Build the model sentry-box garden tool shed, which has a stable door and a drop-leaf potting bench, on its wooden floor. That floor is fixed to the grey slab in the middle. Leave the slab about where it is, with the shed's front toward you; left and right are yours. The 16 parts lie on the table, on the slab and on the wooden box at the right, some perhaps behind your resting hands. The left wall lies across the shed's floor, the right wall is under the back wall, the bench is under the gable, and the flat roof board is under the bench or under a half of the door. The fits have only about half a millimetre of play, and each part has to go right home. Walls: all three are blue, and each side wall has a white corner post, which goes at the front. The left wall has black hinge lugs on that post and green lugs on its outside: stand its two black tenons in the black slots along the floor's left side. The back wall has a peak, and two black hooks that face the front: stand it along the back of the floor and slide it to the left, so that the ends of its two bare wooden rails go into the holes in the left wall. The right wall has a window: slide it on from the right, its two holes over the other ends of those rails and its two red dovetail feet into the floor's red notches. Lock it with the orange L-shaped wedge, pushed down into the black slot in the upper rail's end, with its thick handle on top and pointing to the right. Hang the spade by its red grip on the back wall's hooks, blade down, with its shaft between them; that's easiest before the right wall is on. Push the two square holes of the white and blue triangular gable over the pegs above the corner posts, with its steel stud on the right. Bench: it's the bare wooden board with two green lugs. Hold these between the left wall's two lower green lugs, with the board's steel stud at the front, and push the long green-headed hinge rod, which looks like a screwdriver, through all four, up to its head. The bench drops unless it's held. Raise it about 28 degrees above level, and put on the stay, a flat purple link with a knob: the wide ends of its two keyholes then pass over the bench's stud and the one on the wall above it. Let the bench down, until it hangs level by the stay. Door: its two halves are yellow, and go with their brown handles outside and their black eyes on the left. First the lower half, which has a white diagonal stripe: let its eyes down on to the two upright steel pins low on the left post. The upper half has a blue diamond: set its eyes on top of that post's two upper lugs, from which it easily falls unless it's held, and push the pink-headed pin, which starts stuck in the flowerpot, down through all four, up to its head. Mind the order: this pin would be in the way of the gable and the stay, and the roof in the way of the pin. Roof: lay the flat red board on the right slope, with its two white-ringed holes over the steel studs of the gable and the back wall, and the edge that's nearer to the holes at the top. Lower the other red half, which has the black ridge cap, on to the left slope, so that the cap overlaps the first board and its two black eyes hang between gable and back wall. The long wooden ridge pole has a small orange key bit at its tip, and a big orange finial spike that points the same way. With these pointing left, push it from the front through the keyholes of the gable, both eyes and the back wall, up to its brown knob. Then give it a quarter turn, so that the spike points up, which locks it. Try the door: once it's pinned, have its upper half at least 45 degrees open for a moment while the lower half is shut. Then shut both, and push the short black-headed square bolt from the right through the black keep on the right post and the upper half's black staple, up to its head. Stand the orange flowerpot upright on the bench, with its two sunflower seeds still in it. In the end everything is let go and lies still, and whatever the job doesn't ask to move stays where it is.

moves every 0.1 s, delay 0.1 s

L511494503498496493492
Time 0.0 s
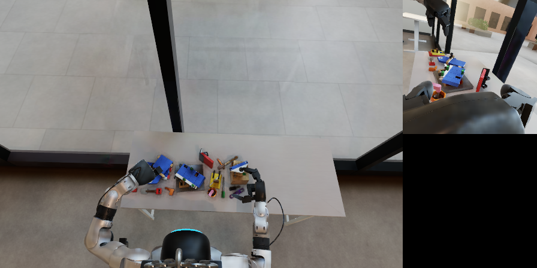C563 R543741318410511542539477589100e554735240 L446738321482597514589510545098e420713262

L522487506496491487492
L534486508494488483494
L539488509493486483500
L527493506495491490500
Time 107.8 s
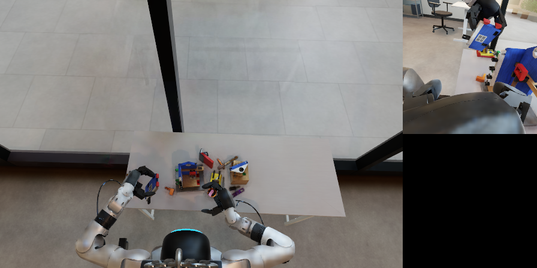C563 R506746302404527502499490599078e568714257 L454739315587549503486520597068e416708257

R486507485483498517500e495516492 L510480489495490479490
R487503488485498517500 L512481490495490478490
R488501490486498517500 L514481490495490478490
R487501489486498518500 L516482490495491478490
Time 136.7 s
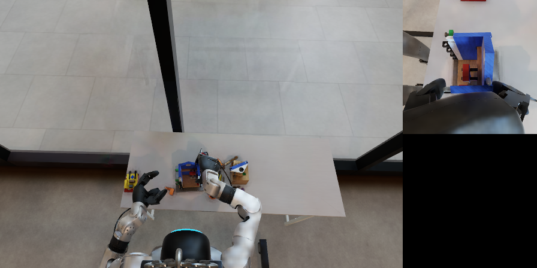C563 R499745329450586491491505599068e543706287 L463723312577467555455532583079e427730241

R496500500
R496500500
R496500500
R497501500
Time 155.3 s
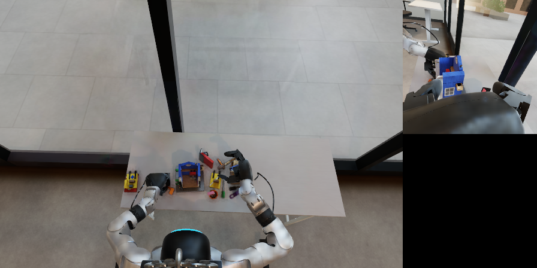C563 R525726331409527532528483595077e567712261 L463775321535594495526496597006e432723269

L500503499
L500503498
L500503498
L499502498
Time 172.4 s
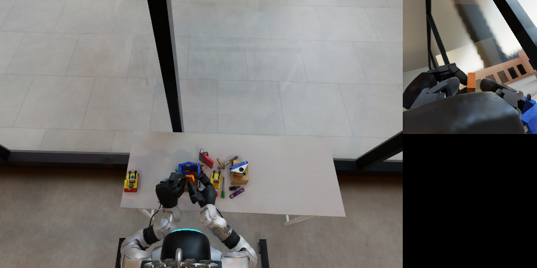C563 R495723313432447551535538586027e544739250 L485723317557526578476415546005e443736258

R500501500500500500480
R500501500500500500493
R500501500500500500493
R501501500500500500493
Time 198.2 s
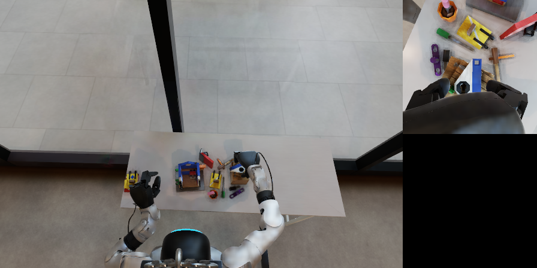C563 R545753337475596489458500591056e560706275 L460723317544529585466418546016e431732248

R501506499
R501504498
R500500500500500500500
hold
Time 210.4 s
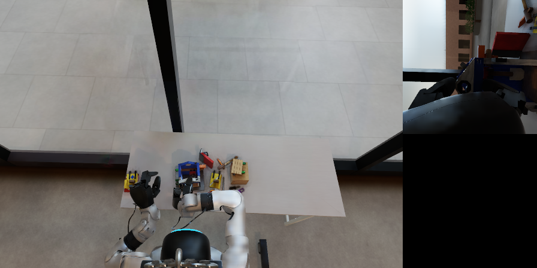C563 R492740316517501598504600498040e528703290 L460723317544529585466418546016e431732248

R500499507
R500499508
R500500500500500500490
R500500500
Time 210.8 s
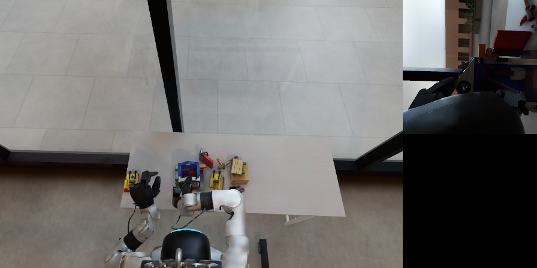C563 R492740317516502599504600498040e528702290 L460723317544529585466418546016e431732248

hold
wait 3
R500499500500499501490
R501499500501499502490
hold
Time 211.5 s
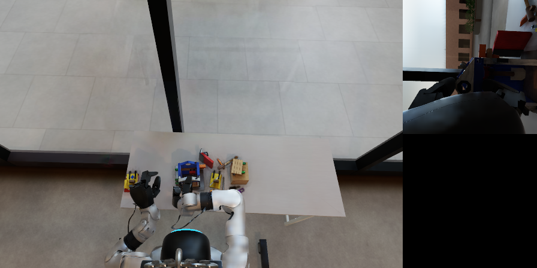C563 R492740317517502599504600498040e528702290 L460723317544529585466418546016e431732248

hold
hold
R502499501
R501500501
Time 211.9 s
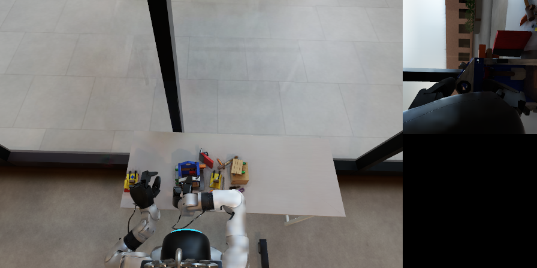C563 R492740317517501599503600498040e529702290 L460723317544529585466418546016e431732248

R500501501
R499501501
R498501501
R497500501
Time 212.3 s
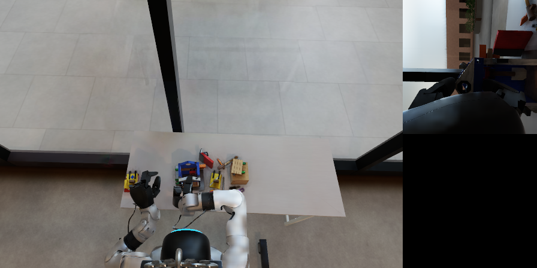C563 R492740317516501599503600499040e529702290 L460723317544529585466418546016e431732248

R497499501
R499499501
R500498502
R501498502
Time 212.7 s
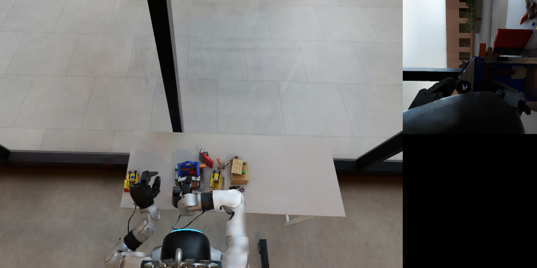C563 R492740317516501599503600498040e528702290 L460723317544529585466418546016e431732248

R502498502
R502499503
R503500504
R502500504
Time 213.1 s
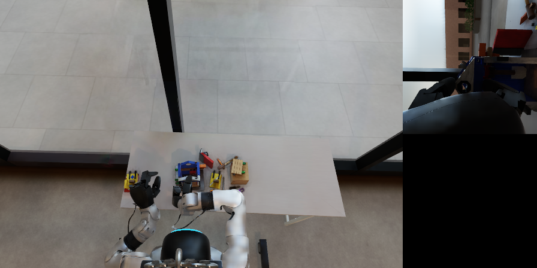C563 R492740318516502599502600498040e529702290 L460723317544529585466418546016e431732248

R502501503
R500500500500500500490
hold
R500499499
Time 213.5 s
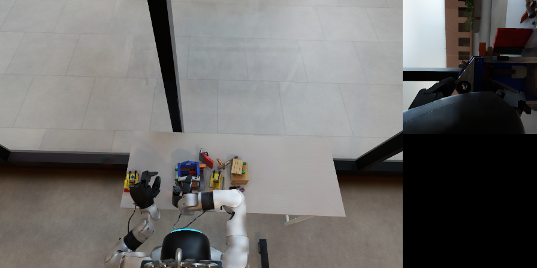C563 R491740318515502599502600498040e529702290 L460723317544529585466418546016e431732248

hold
R501500498
R501500496
R501500496
R500499497
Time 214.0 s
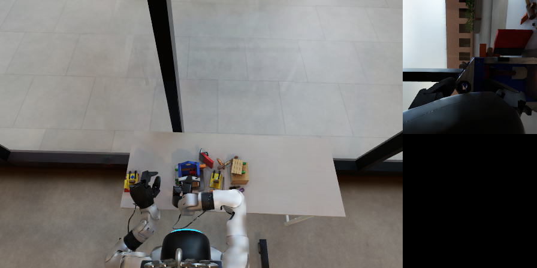C563 R492739317516501599502600499040e529702290 L460723317544529585466418546016e431732248

hold
hold
hold
R500500500500496499490
R501500501501492499490
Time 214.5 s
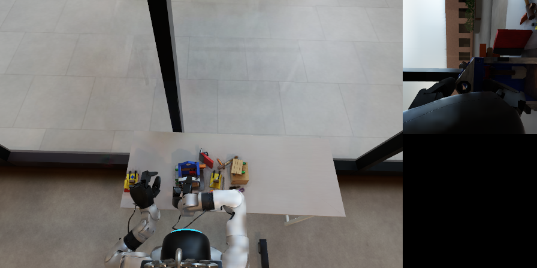C563 R492739317516502599502600498040e529702290 L460723317544529585466418546016e431732248

R501500501501492499490
R500500501501496499490
hold
hold
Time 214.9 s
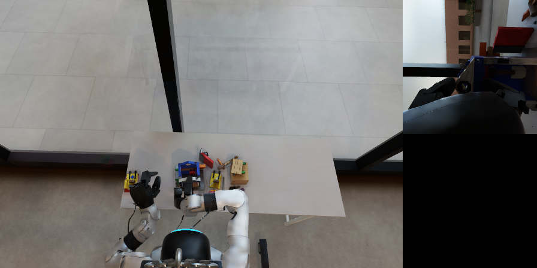C563 R492740317509501600503600498040e531701290 L460723317544529585466418546016e431732248

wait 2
R500500502
R499500503e499491501
R499500504e499490501
R500501504
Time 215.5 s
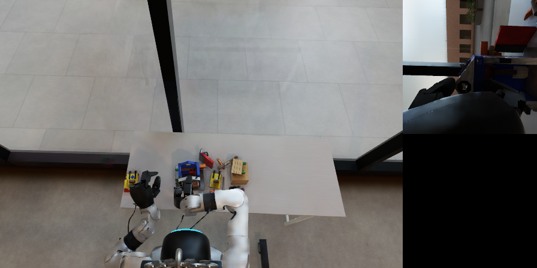C563 R492739318508500600504600499040e530700291 L460723317544529585466418546016e431732248

R500501504
R500501504
R500500505
R500500500500500500490
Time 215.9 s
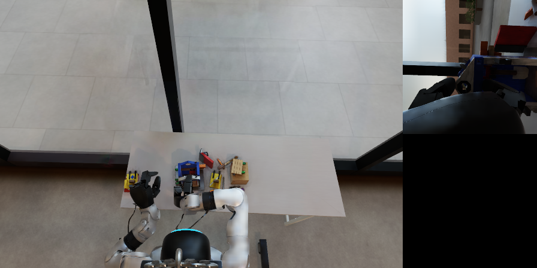C563 R492739318508501600504600499040e530698291 L460723317544529585466418546016e431732248

R500500500
hold
hold
hold
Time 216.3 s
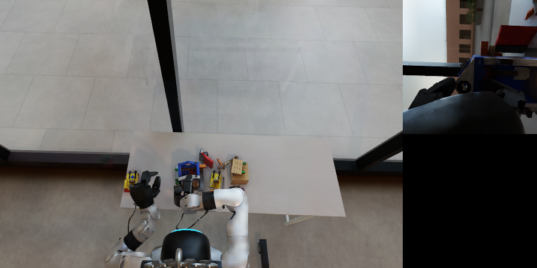C563 R492739319509501600504600499040e530698291 L460723317544529585466418546016e431732248

R500501499500502501490
R501501498500503501490
R501500499500503501490
hold
hold
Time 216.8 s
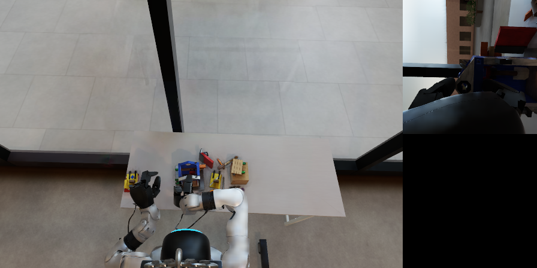C563 R492739318510501599504600499040e530699291 L460723317544529585466418546016e431732248

R501501500
hold
R500502501
R499502501
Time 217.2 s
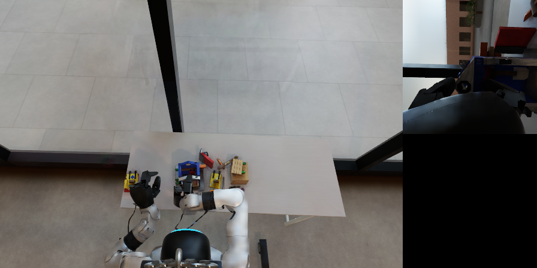C563 R492739318511501599504600499040e530699291 L460723317544529585466418546016e431732248

R498502501
R498501501e496493501
R498500501e496492501
R499500500
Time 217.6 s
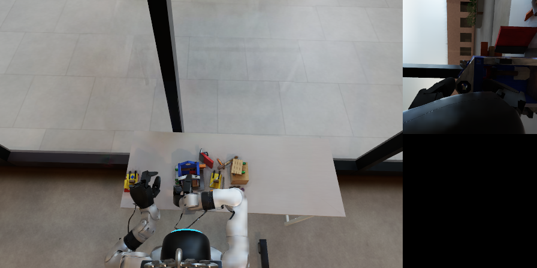C563 R492739319511500599504600499040e529698291 L460723317544529585466418546016e431732248

R500499500
R501499501
R502499501
R502500502
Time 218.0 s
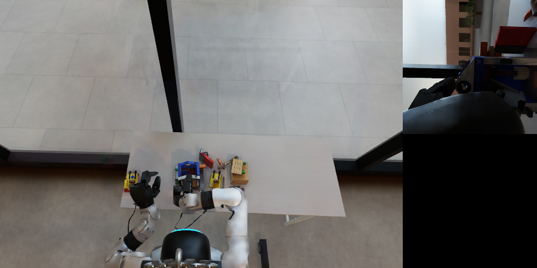C563 R492739319512501599503600498040e529697291 L460723317544529585466418546016e431732248

R502500503
R501501503
R500501502
R499501502
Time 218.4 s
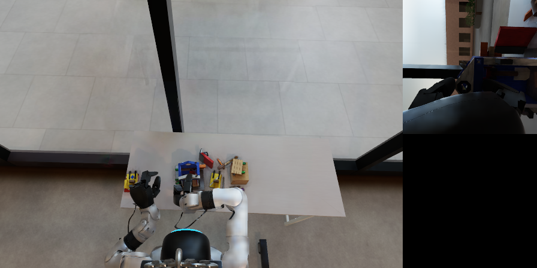C563 R492739319511501599503600499040e529697291 L460723317544529585466418546016e431732248

R499501502e496494500
Re497493500
R500501501
hold
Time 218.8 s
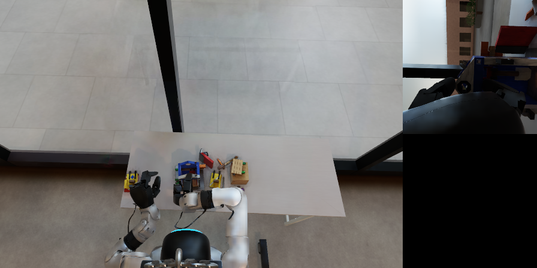C563 R492739320511501599503600499040e528695291 L460723317544529585466418546016e431732248

R500501502
hold
hold
R500500500
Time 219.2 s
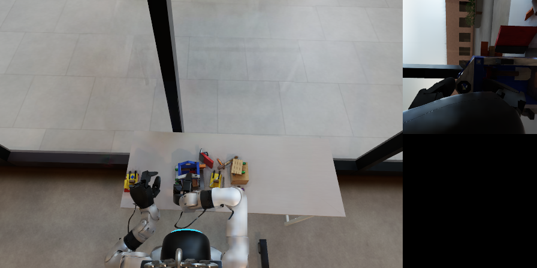C563 R492739320511501599503600499040e528695291 L460723317544529585466418546016e431732248

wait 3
R500500500500500500519
R500500500500500500519
R500500500500500500516
R500500500500500500510
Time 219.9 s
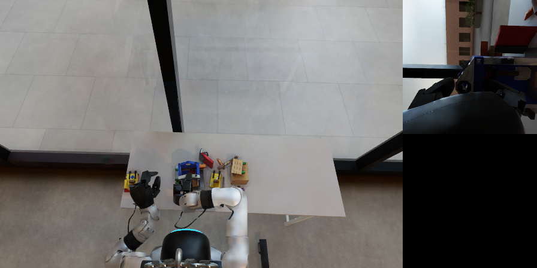C563 R492739320511501599503600499045e528695291 L460723317544529585466418546016e431732248

R500500500500500500508
R500500500500500500506
R500500500500500500506
R500500500500500500505
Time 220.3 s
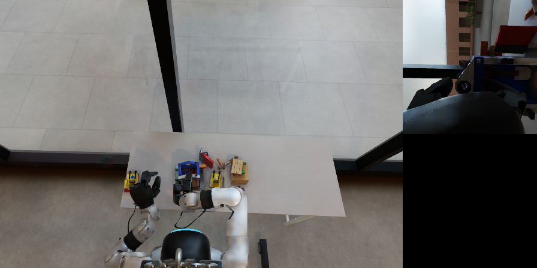C563 R492739320511501599503600499048e528695291 L460723317544529585466418546016e431732248

R500500500500500500505
R500500500500500500505
R500500500500500500505
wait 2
R500500497
R500500494
R499500491
R498500489
R498501490
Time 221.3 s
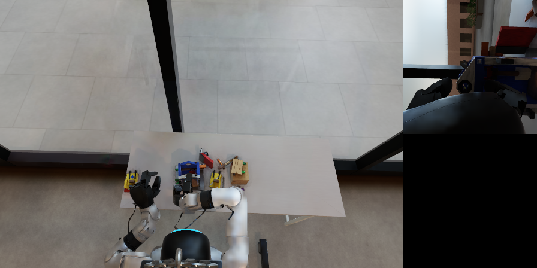C563 R491739319512500599503600500049e528695291 L460723317544529585466418546016e431732248

R499501490
R499501490
R499501489
R499501490
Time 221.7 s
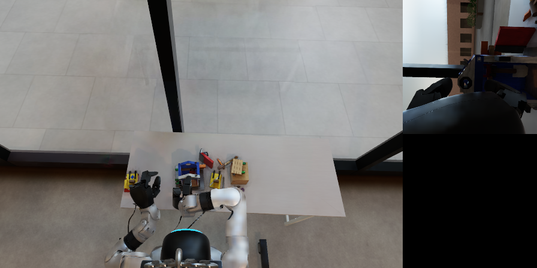C563 R491739316512500599503600500049e528696291 L460723317544529585466418546016e431732248

R499501493
R499501496
R499501498
R500501498
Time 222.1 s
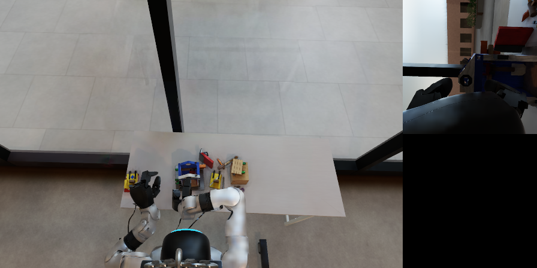C563 R491739315512500599503600500049e527696291 L460723317544529585466418546016e431732248

R500501498
R500501498
hold
hold
hold
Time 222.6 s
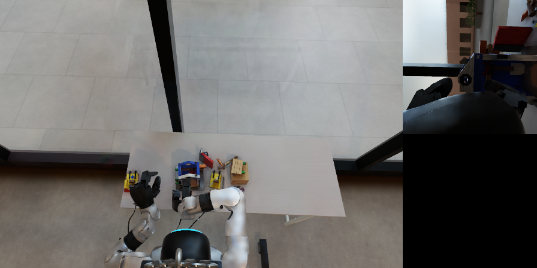C563 R491739314511501599503600499049e528696291 L460723317544529585466418546016e431732248

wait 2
R512497494499504506460
R523493488497508512460
R529492485496511517460
R525493485496511519475
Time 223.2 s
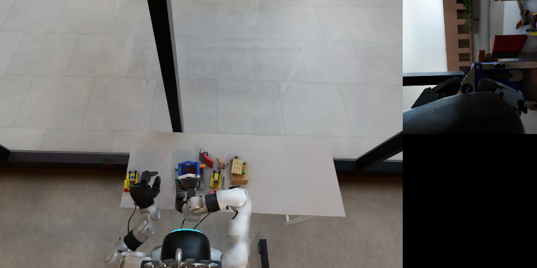C563 R497738312518503598495600497020e534697290 L460723317544529585466418546016e431732248

R522495486496512519488
R521495488496512520500
R519496489496512520500
R519497490497511520500
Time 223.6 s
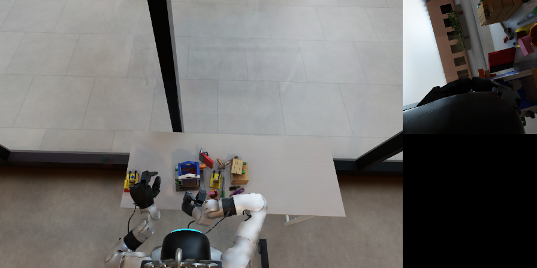C563 R506737307532514594473596495000e547699286 L460723317544529585466418546016e431732248

R517498492498511520500
R517498493498511520500
R515499494497511520500
R514499494497511520500
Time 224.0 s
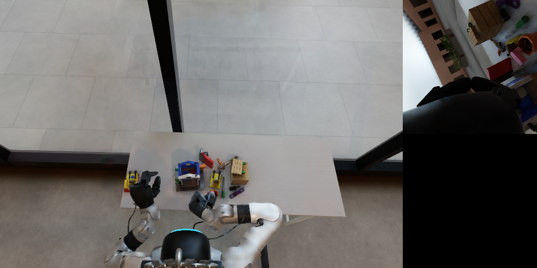C563 R514737304542526587452588497000e558700278 L460723317544529585466418546016e431732248

R513500495498511520500
R512501496498511520500
R511502497498511520500
R511502498498511520500
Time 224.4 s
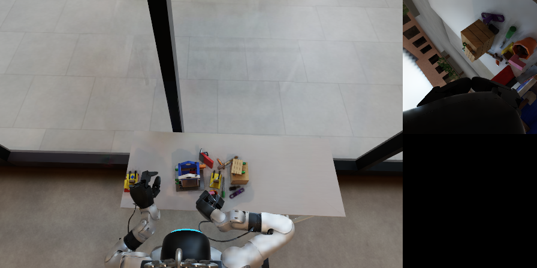C563 R520739302549540578434575503000e566700269 L460723317544529585466418546016e431732248

R510503499498512520500
R510503500498512520500
R509505501498512520500
R511506503498512520500
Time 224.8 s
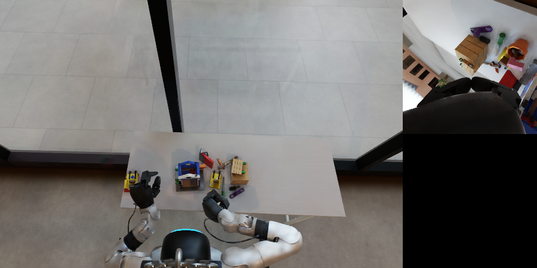C563 R525741301549554568420559511000e570700262 L460723317544529585466418546016e431732248

R509507504498512520500
R509507504498513519500
R508509504497513519500
R509510505497513519500
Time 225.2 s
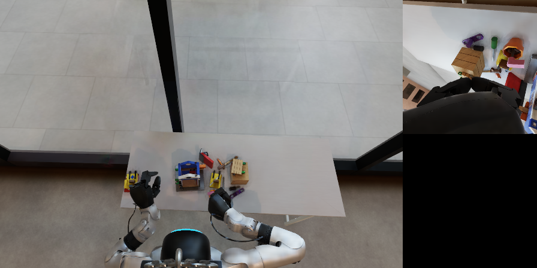C563 R528744302545567559411540522000e572700257 L460723317544529585466418546016e431732248

R509511506497514519500e502510491
R508512506496514519500e501512492
R505512508497513520500
R505511510498513519500
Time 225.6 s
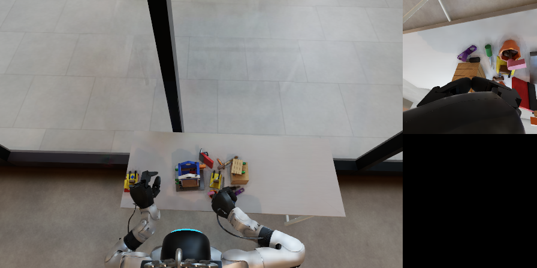C563 R530748303537579548409522535000e572704255 L460723317544529585466418546016e431732248

R504515509497513519500
R504517509497514519500
R503518510497514519500
R503519510497514518500
